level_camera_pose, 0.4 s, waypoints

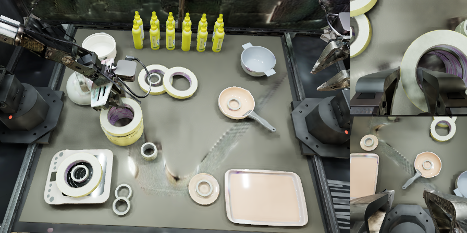R 340 462 351, -51 86 0, 0 0 100, 43. L -145 643 399, 43 90 -3, -3 -2 -100, 24. Camera 730, 1 88 48, 100 -2 0
R585616338449586500500500600043 L464661350543590497497498400024

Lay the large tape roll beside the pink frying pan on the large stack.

R585616338449586500500500600044 L463662350543590497497498400009
